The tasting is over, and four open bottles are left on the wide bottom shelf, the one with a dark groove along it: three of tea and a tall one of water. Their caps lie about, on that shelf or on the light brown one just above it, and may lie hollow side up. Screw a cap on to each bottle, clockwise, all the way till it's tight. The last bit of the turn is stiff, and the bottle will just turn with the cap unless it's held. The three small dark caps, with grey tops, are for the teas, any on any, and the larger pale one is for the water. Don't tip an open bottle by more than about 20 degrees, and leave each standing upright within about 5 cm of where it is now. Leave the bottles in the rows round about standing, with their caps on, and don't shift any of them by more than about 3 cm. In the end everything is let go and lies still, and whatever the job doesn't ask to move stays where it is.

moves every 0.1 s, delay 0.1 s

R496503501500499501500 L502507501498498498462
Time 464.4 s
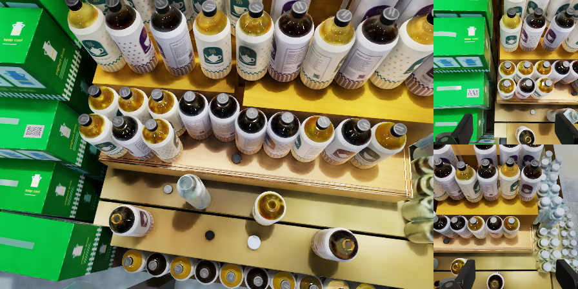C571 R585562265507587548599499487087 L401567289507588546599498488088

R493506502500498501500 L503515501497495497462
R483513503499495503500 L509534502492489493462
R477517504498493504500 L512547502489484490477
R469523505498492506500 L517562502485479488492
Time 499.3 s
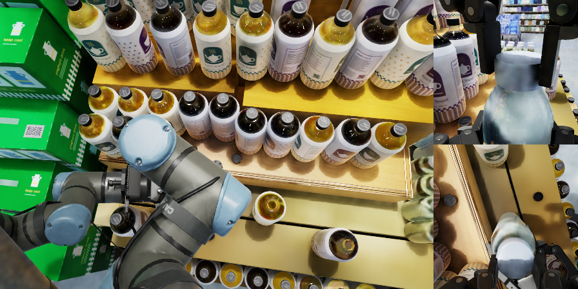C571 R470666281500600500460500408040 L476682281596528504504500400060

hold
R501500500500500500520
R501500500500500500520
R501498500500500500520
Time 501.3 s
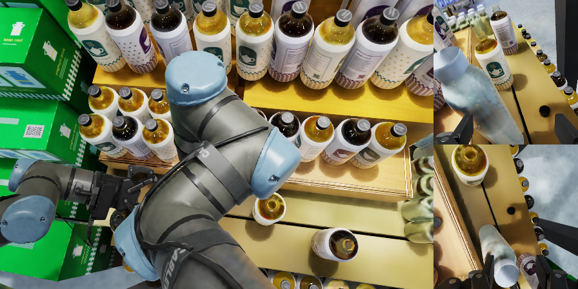C571 R484651277489595471457469415049 L456688264571568480445535424065

R522504495487504506500 L517547456528548525477
R523504494486505507500 L525550463518534531492
R524504493486506508500 L528550469512519534500
R524504493486507509500 L530545481505491534500
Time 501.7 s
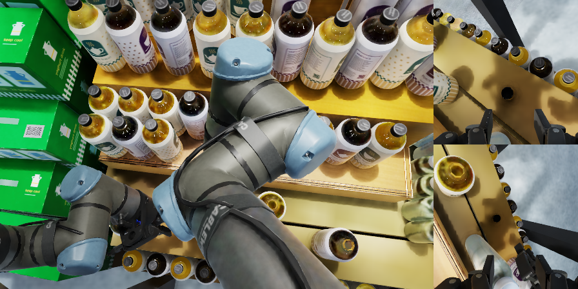C571 R493651275478587457456451425049 L465706252529593477411518459049

R515504496491504505500 L522531491504484523500
R515503496491504505500 L522528498504471521500
R508502498495502503500 L517520499504478515500
R511502497494504504500 L520524501506470515500
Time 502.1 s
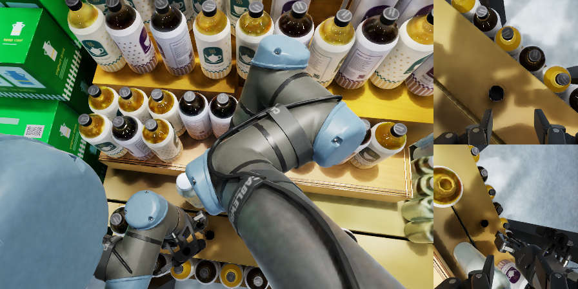C571 R497652273471581450456442432049 L472715250511599486423499436049

R510503497494504503500 L518523504509466513500
R511503497494504503500 L518522504509468511500
R507502498496503503500 L513514504508478506500
R503501499 L505505502504491502500
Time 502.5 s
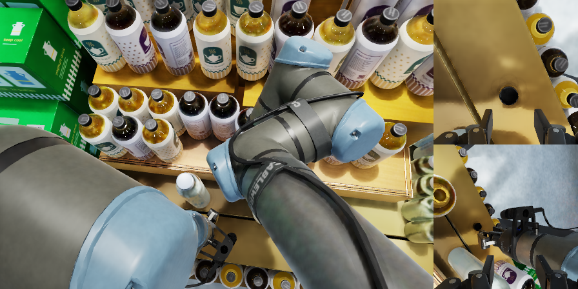C571 R500652273466577447455437437049 L478722252501600498451499413049

R502502499 L502502500502496501500
hold
hold
hold
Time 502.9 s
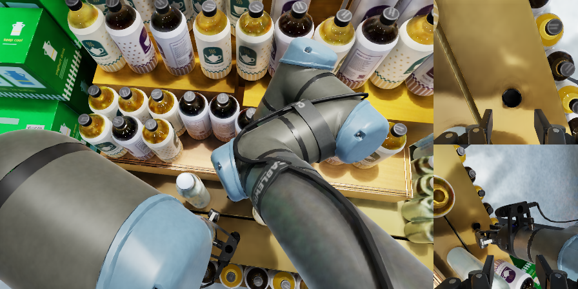C571 R500653272465577447456436437049 L478723252500600500454500411049

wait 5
R502500500499500500500 L500505500
R503500499498500500500 L501509500
R507500498496501502500 L501522499
R510501497495502503500 L501530498
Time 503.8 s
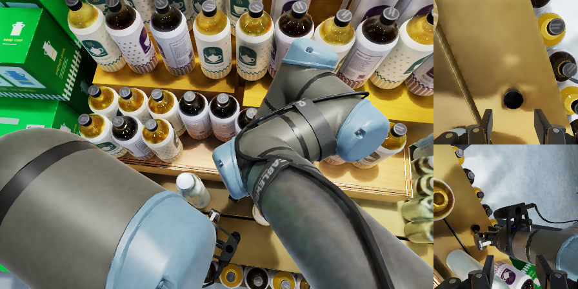C571 R502653272464575444456433440049 L478727252500600500454500411049

R512501497495503504500 L500532498
R511501497495503503500 L500526498
R510501497496503503500 L499518499
R508501497497502502500 L499515498
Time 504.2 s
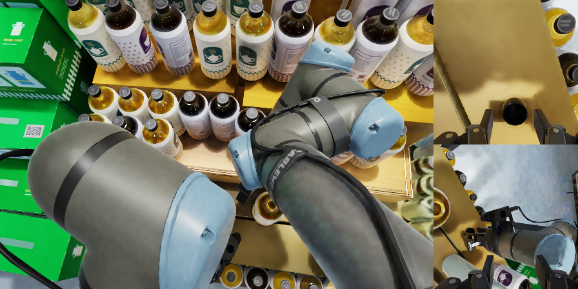C571 R506654271459570441456429445049 L479735252500600500454500411049

R505500498498501502500 L499510499
R503500499 L499508499
L499504499499500500460
L499503499499500500460
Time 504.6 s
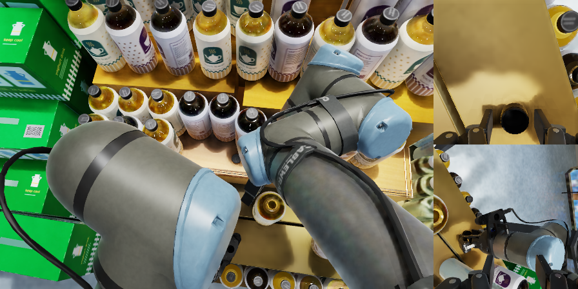C571 R507654270457568440457427447049 L479738252500600500454500411042

L500501499499500500460
L500501500500500500466
R503500499499501501500 L500496499500500500470
R506501498498501501500 L500491500500500500470
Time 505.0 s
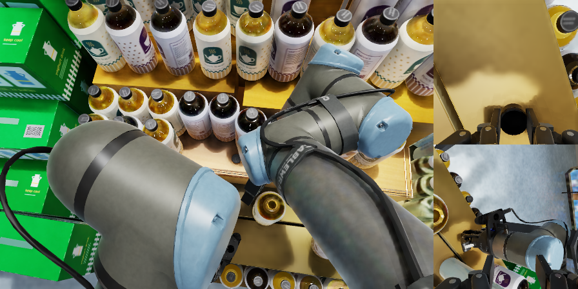C571 R508654270457568440457427447049 L479738252500600500454500411031

R515502495494503504500 L505476500503495497470
R521503492492504505500 L511464501507490494490
R526503492490506508500 L526451503514479484490
R526503491490507508500 L538447506518471476490
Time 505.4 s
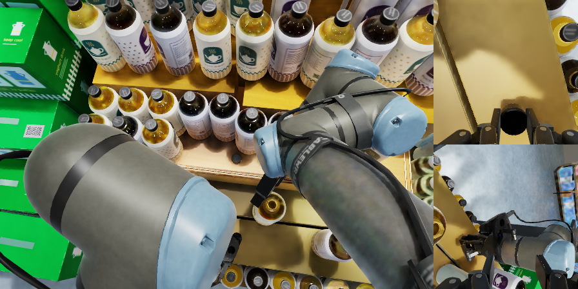C571 R514654268450560437459420456049 L483726253507599509465511407030

R526503491491507508500 L545446505518466468490
R524502492492507507500 L545448504515467465490
R523503492493507506500 L544448502511472461490
R523503492492508507500 L545446502509475459490
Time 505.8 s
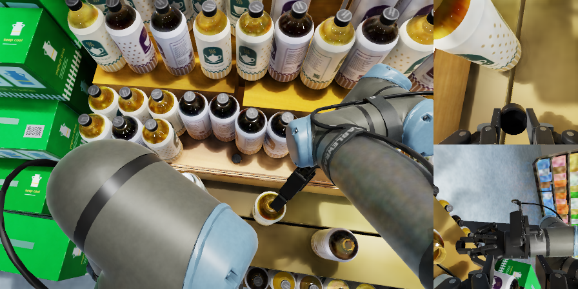C571 R523655265439547436464412469049 L500706255539583539517536408030

R522502492493508507500 L544445500507481456490
R522502492493508507500 L545444500506484454490
R521502493494508506500 L541446499506491454490
R520503493494508506500 L539447498507495455490
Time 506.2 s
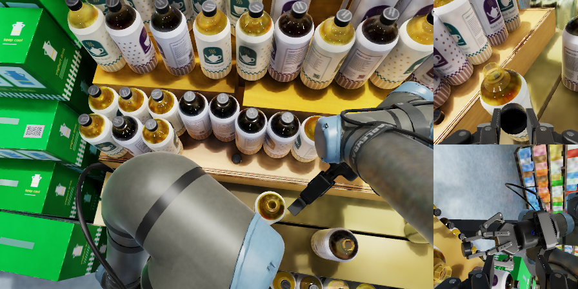C571 R532656262429536439469407481049 L516685256567547557553522419030

R518502493495508506500 L534450497508500456490
R517502494496508506500 L531452495509503457490
R515501495496507505500 L524459495509505463490
R513501495497506505500 L520465495509506468490
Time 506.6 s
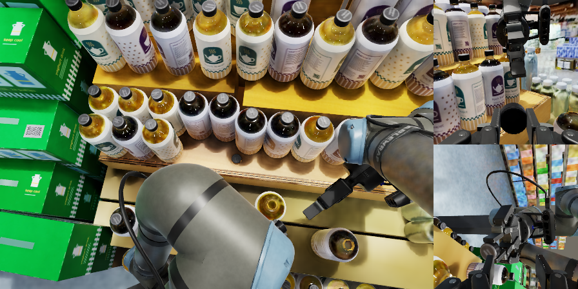C571 R538657260421528445474404489049 L528667255581499558558501419030

R509501496498504503500 L513476496507505478490
R506501498499502502500 L508485496505504485490
R502501499 L503495497502502494490
L501499498
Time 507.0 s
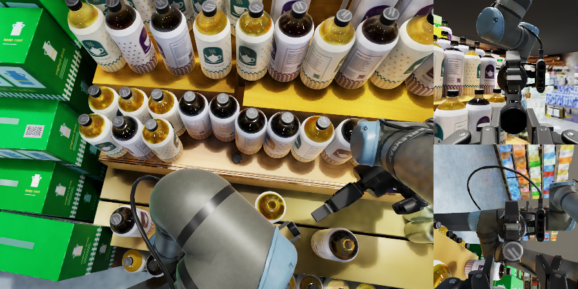C571 R541657259419524447477403492049 L531659254581476553553494416030

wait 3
R497500498
R493501497
R484503493
R478504491
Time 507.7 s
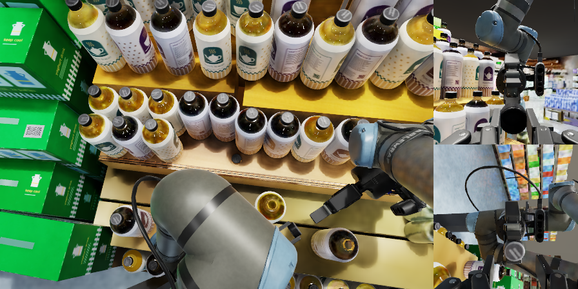C571 R538658258419524447477403492049 L531660253581476553553494415030

R479503490
R483503491
R488502493
R489502494
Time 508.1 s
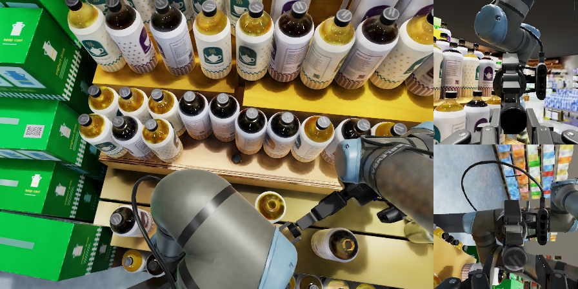C571 R531660254419524447477403492049 L531660253581476553553494415030

R493500496
R495500497
R497500498500501500460
R498500499500500500460
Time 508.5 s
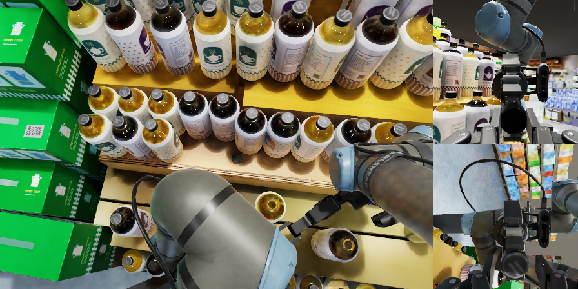C571 R530660253419524447477403492049 L531660253581476553553494415030

R499499500500500500460
R499498500500500500468
R499499501500500500469 L500500500500500500519
R499499501500500500469 L500500500500500500519
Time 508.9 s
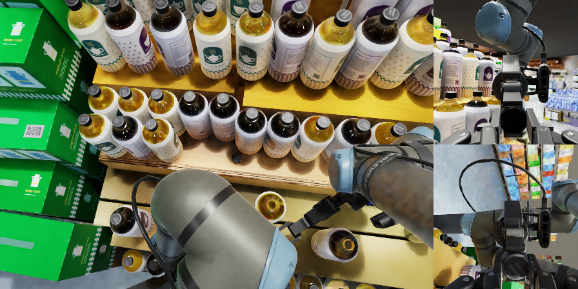C571 R530660253419524447477403492030 L531660253581476553553494415033

R502498502500500500469 L497502498500500500519
R505498504 L493503496500500500514
R511500506513494501490 L485512497497498504540
R514502507525488501490 L480521499494497509538
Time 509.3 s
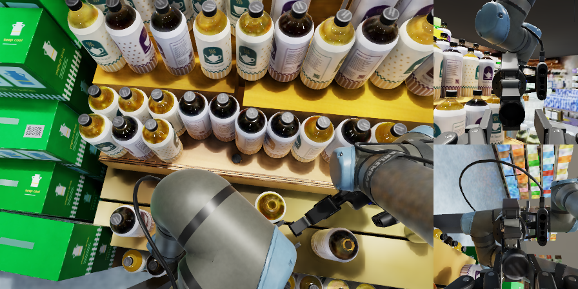C571 R531660254419525447477403489030 L529661252582477553553494416049

R514508505542478501490 L481533509490494516538
R510512502550472500490 L485539518487493519526
R507516501556466499490 L489544525486492522514
R506516502555465498490 L489544526487493521500
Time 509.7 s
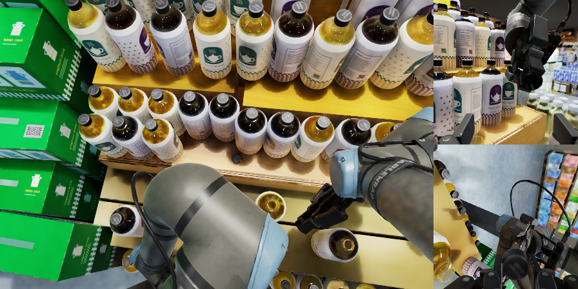C571 R535664256437557448492428431030 L523675257579505561561494421087

R506515502549466497490 L491541525489494520500
R506513502543469496490 L491537523490495518500
R504509502530478496490 L493525517493497513500
R502505502520485497490 L495516511496498508500
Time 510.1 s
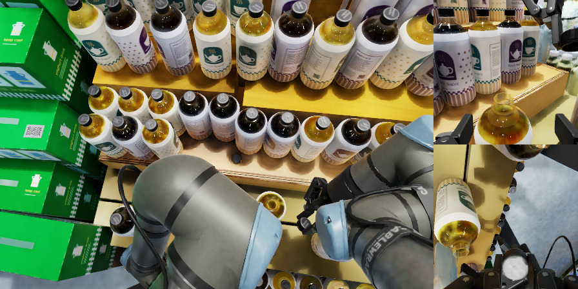C571 R537669257457584468523476406030 L520690265571531563567499426087

R501502501508493499490 L498506506499499503500
R500500500503497500490 L499501503
L501498501
L501498501
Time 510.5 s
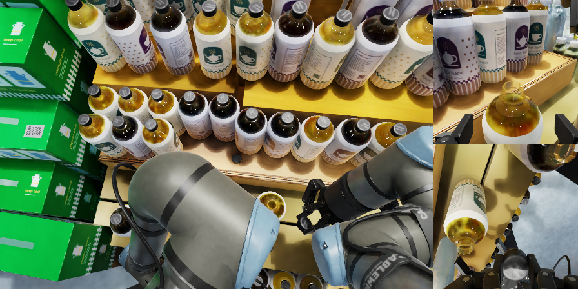C571 R537669257459587471529482406030 L519692266569534563567500426087

L500498501
L500498502
L500498501
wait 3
R501504501505494498490 L503502502
R501507501509489496490 L506505505
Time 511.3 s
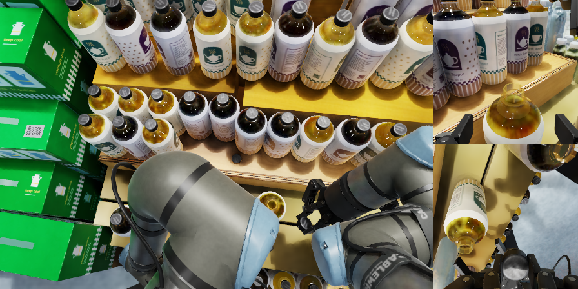C571 R538669257460587472530483406030 L519691266569534564567500426087

R500513503520474491490 L513512512
R499516506527464487490 L519516516
R499516507526463486490 L518520515
R499513507518470487490 L513521510
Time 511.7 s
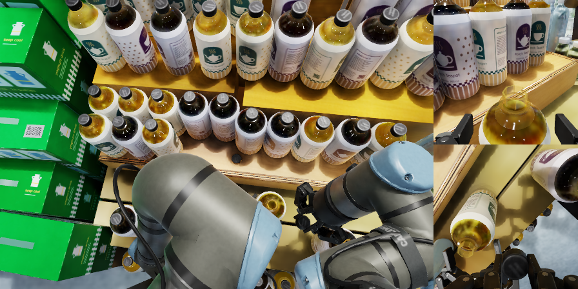C571 R538675259481597487563502422030 L525696271570533564567500426087

R499509505511479490490 L506522505
R498507504508483491490 L504521503
R499506502506488493490 L501519501
R498505502504489494490 L501517501
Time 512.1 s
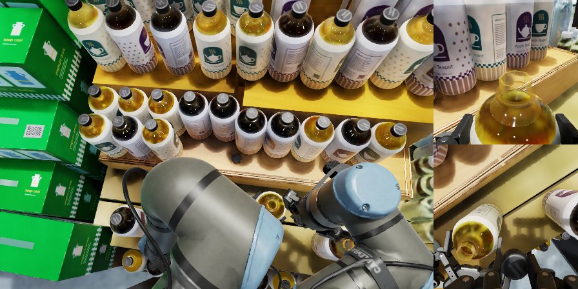C571 R537677261495600497579502439030 L527703273570533564567500426087

R499503502503491496490 L500513500
R499502502502493496490 L500511500
R500501501502497498490 L500507499499500500460
L500505499499500500460
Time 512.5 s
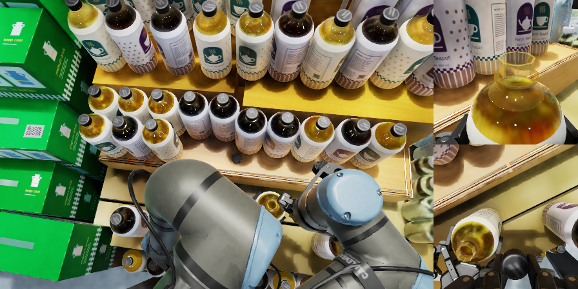C571 R537678262500600500584500446030 L527706273570534564567500426087

L500502499499500500460
L499502499499500501460
L499499499499500501460
L499496499500500501460
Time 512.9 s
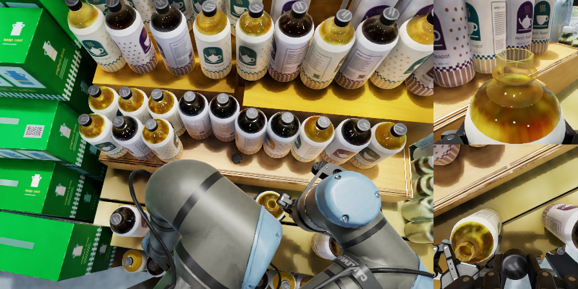C571 R537678261500600500584500446030 L527706273569534563567500426081

L504493498500503500490
L509490496500505500490
L517492492500510500490
L521496489500513500490
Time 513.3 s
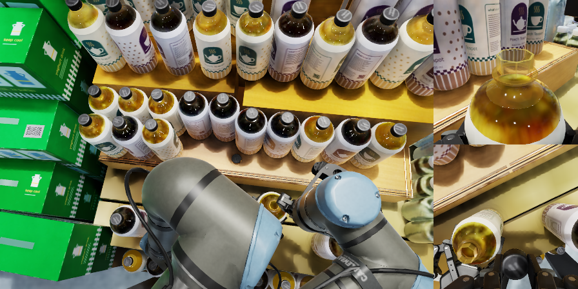C571 R537678261500600500584500446030 L530704272573535559563500422081

L525499486500515500490
L524498486500515500490
L521497487501514499490
L517497489501512499490
